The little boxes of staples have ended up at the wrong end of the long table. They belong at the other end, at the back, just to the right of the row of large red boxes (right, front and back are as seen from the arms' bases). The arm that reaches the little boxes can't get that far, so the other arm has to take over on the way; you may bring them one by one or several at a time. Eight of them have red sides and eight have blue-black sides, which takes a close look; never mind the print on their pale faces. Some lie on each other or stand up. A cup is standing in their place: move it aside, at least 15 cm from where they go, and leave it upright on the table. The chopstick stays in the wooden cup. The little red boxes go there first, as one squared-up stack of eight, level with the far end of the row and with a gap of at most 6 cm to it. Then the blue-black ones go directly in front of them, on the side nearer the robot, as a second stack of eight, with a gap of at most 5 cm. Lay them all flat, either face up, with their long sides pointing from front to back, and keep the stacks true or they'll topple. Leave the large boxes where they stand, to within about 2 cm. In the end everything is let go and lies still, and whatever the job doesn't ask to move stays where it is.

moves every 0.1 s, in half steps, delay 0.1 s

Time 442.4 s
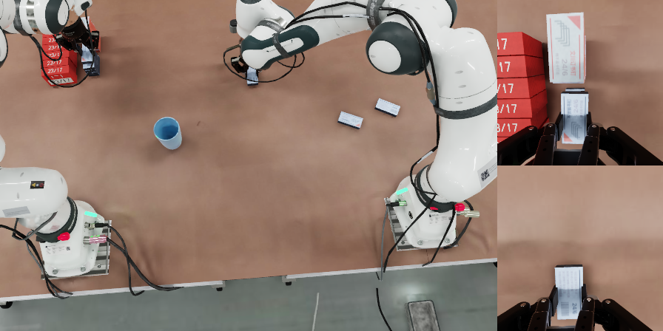C570 R499793439499600497599502513035e581663382 L360779452498600499599502511035e362641358

R496502502 L498500486
L502496488
R502502504 L504492492
R504500504 L502490494
L502490498
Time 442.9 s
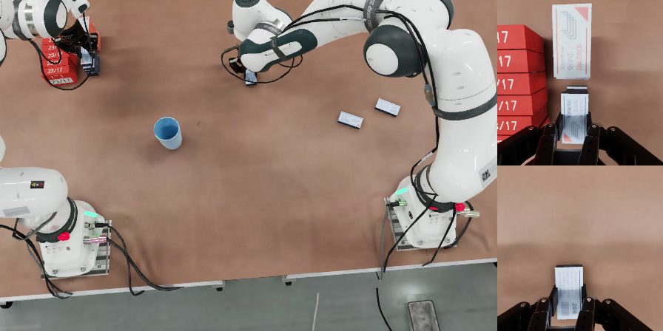C570 R498793440500600500599500513035e579663381 L359780450500600500599500513035e362640357

L502494498
hold
hold
L502504500
L502504500
L502504502
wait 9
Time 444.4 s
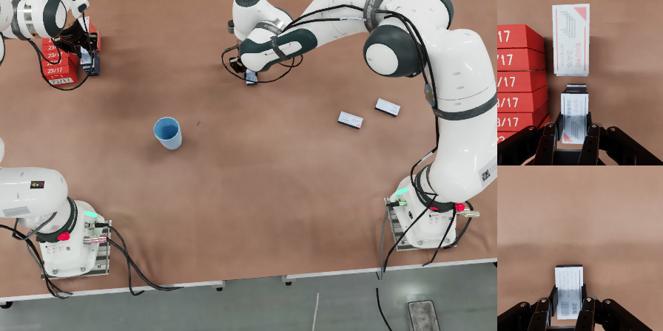C570 R498793440501600500599499513035e579663381 L360779449500600500599500512035e362639356

hold
L498500504
L498498504
L498498504
R500502500 L500504502
R500506498 L500510498
R500506498 L500510496
R500506498 L500508498
R500506498 L500504500
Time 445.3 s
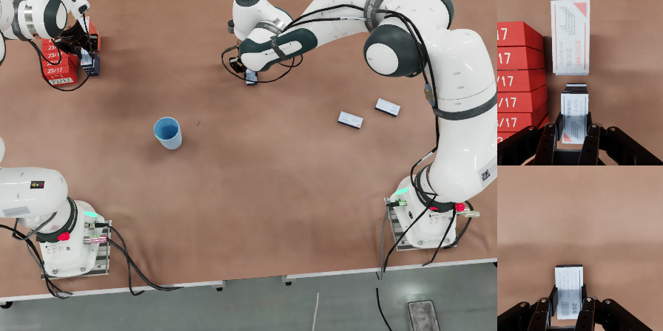C570 R498793440501600500599499512035e580663381 L360780449500600499599500512035e362640357

R500506498
R500506498
R500506500
R500506500
hold
hold
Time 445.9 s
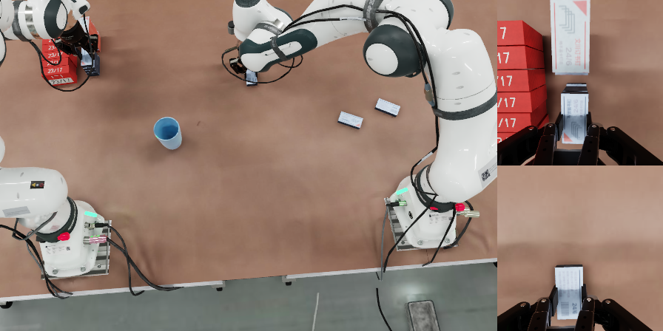C570 R498794440501600500599499512035e579664381 L360780449500600499599500512035e362640357

R498500502500500502524 L500502498500498500524
R498498502500500502524 L500502498500498500524
R498476502500500502524 L502474498500498500524
R500454502500500502515 L504444498500498500518
R520432496500496502500 L518432496500498500505
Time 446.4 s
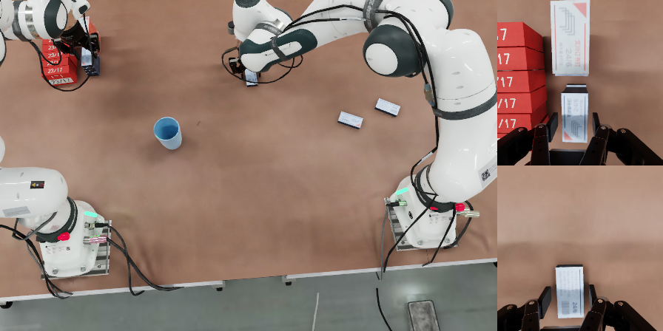C570 R498794440501600500599499513058e580663381 L360780449500600500599500512056e362640357

R542414489500490500500 L530428491
R550426481498490498500 L530442487
R569430471498486498500 L552458483
R581434462498484498500 L570472481
R585440458498482498500 L578480478
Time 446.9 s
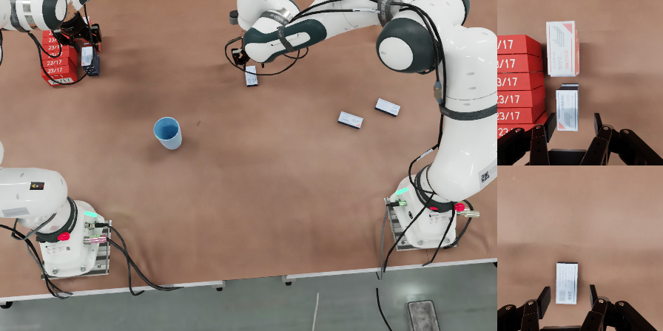C570 R501782441499600501598500520058e585656379 L365771451500600502599500511058e364637352

R591444458498482498500 L586482478
R591448458498482500500 L588484476
R585456458498486500500 L578482476
R587464458498486502500 L580482478
R589468456498484502500 L580484478
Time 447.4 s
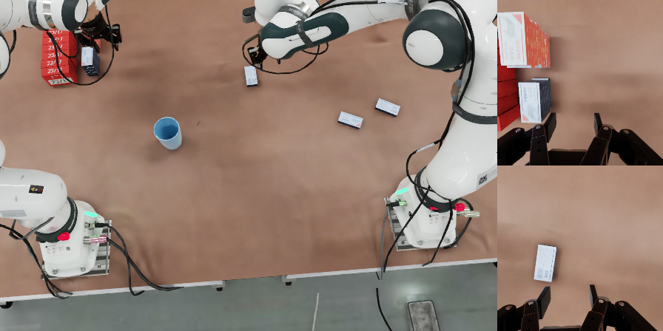C570 R513775438501600501595499531058e593646374 L381771449501600501599499512058e368636352

R583472458498486502500 L574484480
R587476456496486504500 L578484482
R587478456496486504500 L580484486
R583480458498488504500 L572486489
R587482458498488504500 L574488492
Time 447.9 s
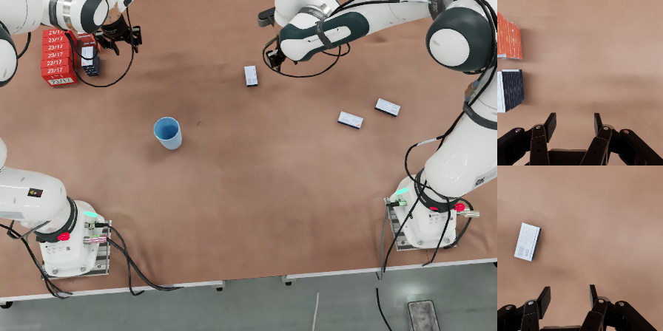C570 R529771434502600501590498544058e601638368 L399770447502600501599498512058e372636351

R589484456498486504500 L576492494
R583486458498488504500 L570496497498498506500
R585488458498488504500 L576498498498500506500
R587488458500488504500 L578500498498500506500
R581490460500488504500 L570500501498498506500
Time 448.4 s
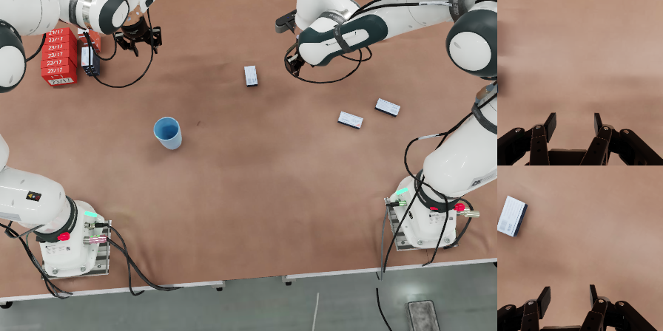C570 R542771430502600500584498554058e607633362 L416768444503600501599497512058e377637351

R585492462500488504500 L574502502498498508500
R587494460500486504500 L576504502498498508500
R583494464500488504500 L570504505498500508500
R585498464500488504500 L574506504498500508500
R587500464500488504500 L576510504498500508500
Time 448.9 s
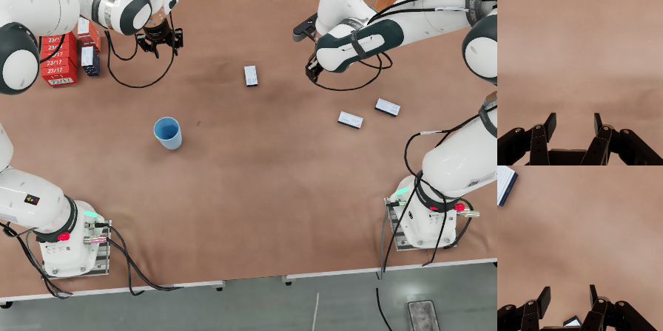C570 R555772426502600500577499563058e611630357 L431769443504600500599496512058e381639353

R583500466500490504500 L570510507500498508500
R585502466502488504500 L572514507500498508500
R587504468502488504500 L576516506500498508500
R583504468502490504500 L570516507500498508500
R585506468502490504500 L572518509500498508500
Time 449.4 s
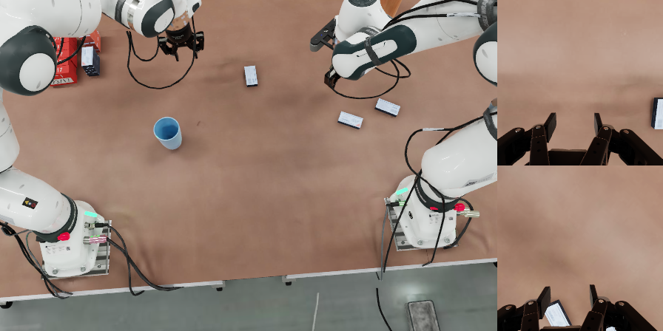C570 R569775422502600499568499573058e615628352 L448771441503600500599497512058e388644357

R587508470502488504500 L574522508500498508500
R581508470502490504500 L568520509500498508500
R583510470502490504500 L572524511500498508500
R585512470502488504500 L576528510502498508500
R579510472502490504500 L570526511502498508500
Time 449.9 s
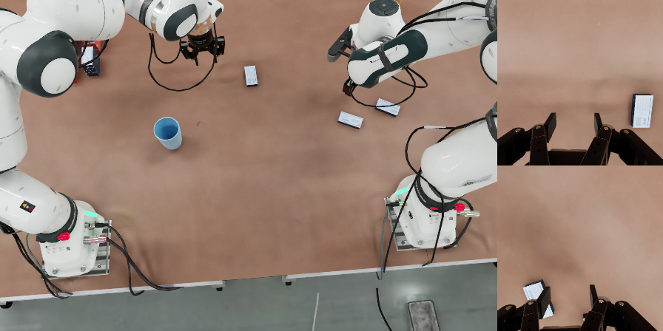C570 R583780418502600499560500580058e617627350 L464775440503600499599497512058e395650360

R583510470502490504500 L572530511502498508500
R583512470504488504500 L574530510502498508500
R579510470504490504500 L568528513502498508500
R581510470504490504500 L572528515502498508500
R581510470502490502500 L572528517502498506500
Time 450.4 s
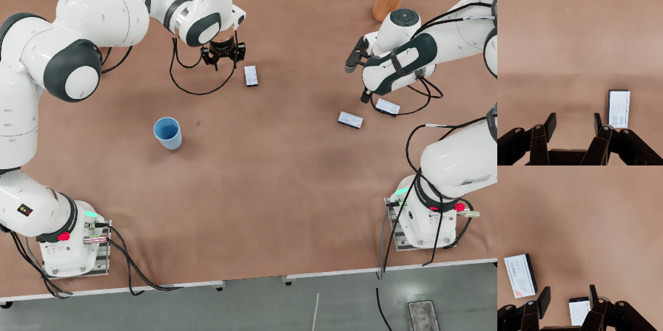C570 R595784415501600499551501586058e619627350 L478781438503600499599497512058e403658363

R577508472502490502500 L568526517502498506500
R560502477504496502500 L544520519502498508500
R550502481504498502500 L534518519502496508500
R542502481504498502500 L528514519502496508500
R540504483 L524512520504496506500
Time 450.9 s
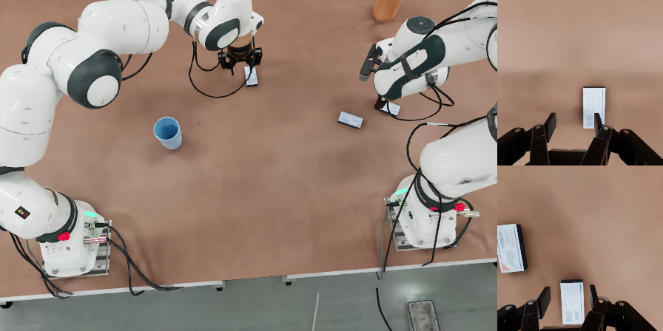C570 R605788412501600499543501590058e621627351 L491786437503600498599497511058e410667365

R538504485502500502500 L522510520504496506500
R536504485 L516510518504496508500
R532504487502500502500 L512508518504496508500
R528504487 L506506518504498508500
R524508488 L502508518504498508500
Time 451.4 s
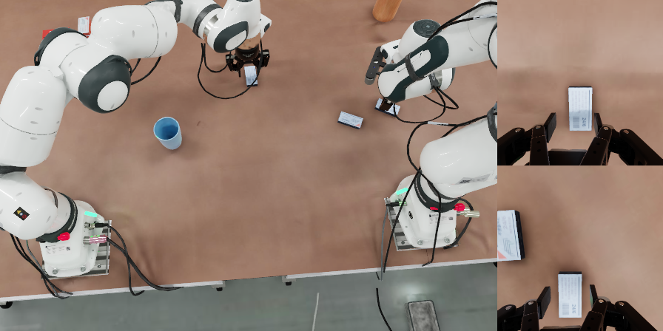C570 R609789411501600499540501592058e622627351 L497788437503600498599497512058e413673365

R522512488 L496512518504496508500
R522516490502506502500 L494512518504496508500
R520514490500506500500 L492508518504496508500
R520510492500506500500 L490504518504496508500
R518506492 L488500518504496508500
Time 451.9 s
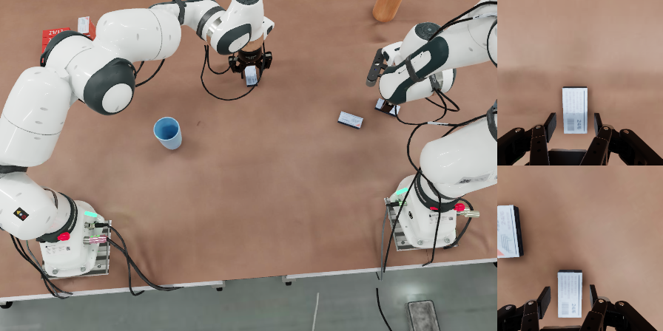C570 R611790410500600499539500592058e622627352 L499791437503600498599497511058e415676366

R518504496 L486496518504496508500
R516502496 L486496518504496508500
R516502496 L490496516504498506500
R514502494 L494498510
R510502494 L496502504
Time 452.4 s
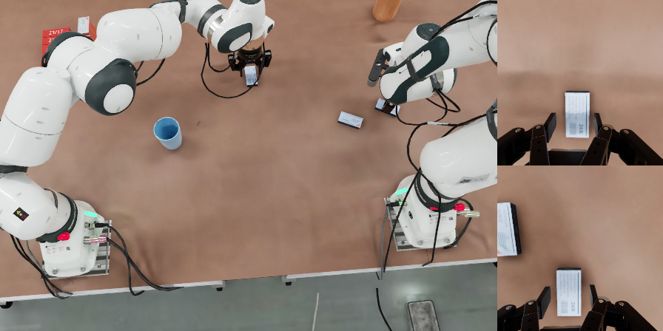C570 R612790410500600500540500592058e622627353 L498790439500600500599500512058e415677366

R504502494
hold
hold
hold
hold
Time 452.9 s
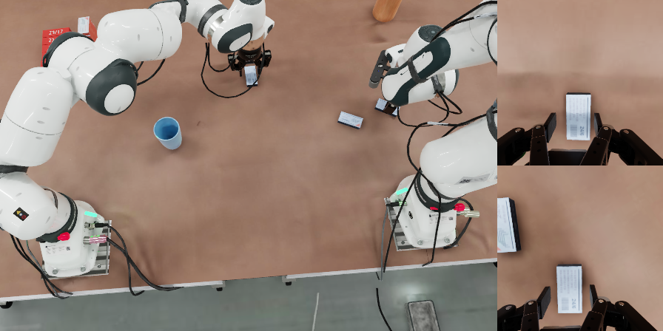C570 R613791409500600500541500591058e623627353 L497791440499600500599501513058e415677366

R500508496 L504508498
R502516492 L508518494
R502522492 L508526494
R502526492 L510528496
R502522496 L510522498
R500516500 L512512502
R500510502 L512506502
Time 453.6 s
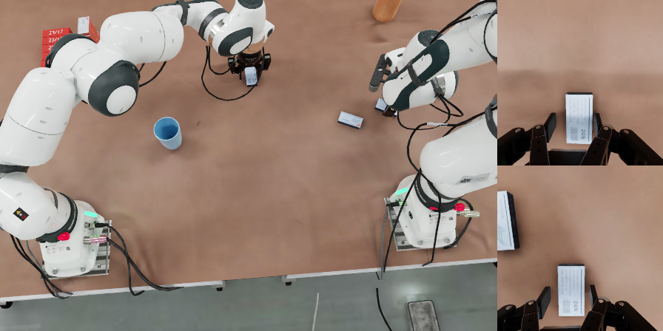C570 R613794408500600500540500592058e622628356 L497795438498600499599502512058e415679367

R498504504 L510500502
R498502504 L510500502
R498502504 L510500502
R498502504 L508502500
R498502504 L504502500
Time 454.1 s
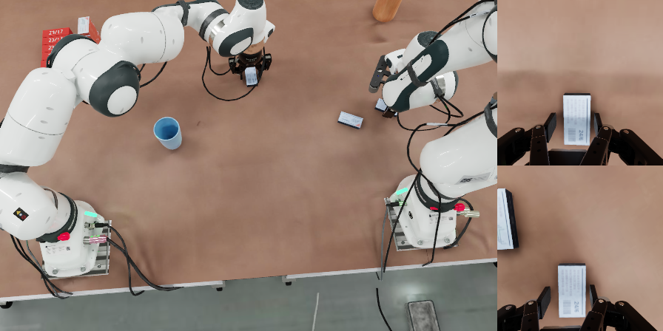C570 R614795408500600500540500592058e622629357 L498795439499600500599501512058e416679367

R498502504
R498502504
R496502504
R496500504500502500460 L498500500500500500460
R498500504500502500460 L498500500500500500460
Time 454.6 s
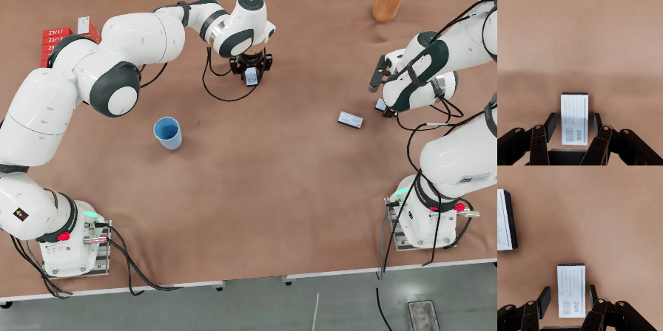C570 R614795408500600500541500591057e622629358 L499795439500600500599500512058e416680367

R498500502500500500460 L498500500500500500460
R498500500500500500462 L498500500500500500460
R498500500500500500466 L498500500498500500466
R498500500500500500466 L498500500498500500466
R498500500500500500466 L498500500498500500466
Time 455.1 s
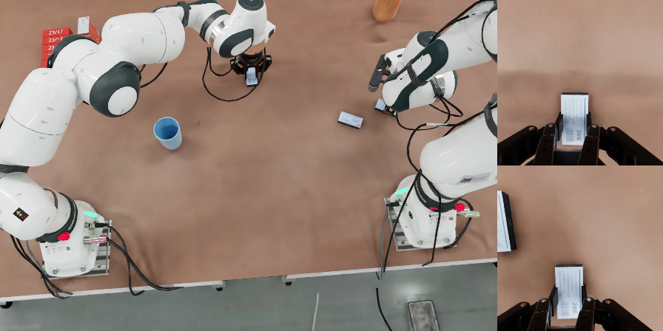C570 R613795408500600500542500591035e622629358 L499795439500600500599500512035e416679367

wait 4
R498480500 L494478500
R494460500 L490456500
R464430505500508500490 L458426501
R434404505500518500490 L426400500
R406386508502524502490 L394388494
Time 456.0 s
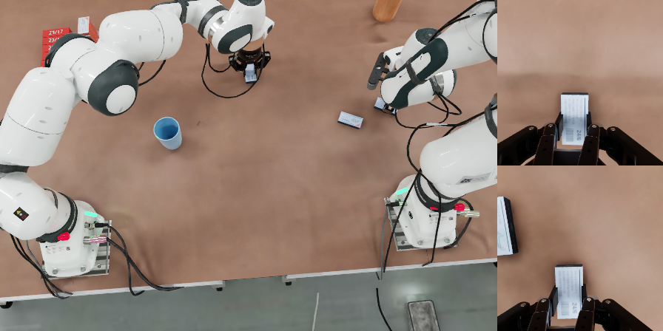C570 R611792409501600499543501590035e622628355 L497791441500600501599500514035e414677367

R390380506502528502490 L370386485
R396398502502526502490 L367406473496504500490
R408418500502524502490 L377426463494504498490
R426440498500520502490 L399448458494504498490
R428456499498520502490 L409464460496504496490
